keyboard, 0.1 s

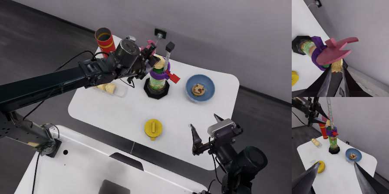R 196 670 122, -37 34 86, 92 0 39, 87. L 34 637 329, 67 60 45, 49 -80 34, 26. Camera 912, 0 95 30, 100 0 0

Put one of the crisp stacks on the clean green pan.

L> d1 f3 w1 x2
